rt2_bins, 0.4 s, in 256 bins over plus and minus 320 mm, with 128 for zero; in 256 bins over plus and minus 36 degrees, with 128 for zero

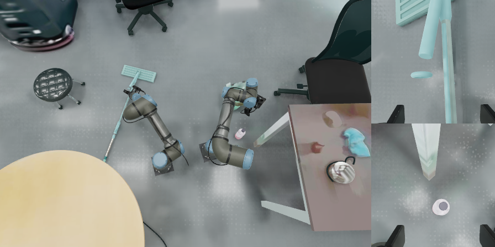R 157 -556 483, -36 -15 -92, -54 84 7, 87. L 787 368 85, 63 26 -73, -41 -69 -60, 87. Camera -284 89 1960, 31 -9 -95, -27 -96 0

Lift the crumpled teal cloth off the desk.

0 134 120 146 123 111 143 1 128 128 128 128 128 128 1
